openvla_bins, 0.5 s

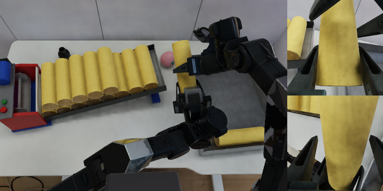R 130 -78 741, -55 8 83, 83 -10 55, 75. L 135 -33 741, -8 -83 55, 98 -16 -11, 54. Camera 863, 1 -47 -88

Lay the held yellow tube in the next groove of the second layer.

165 141 109 125 126 102 198 117 124 131 125 126 129 111
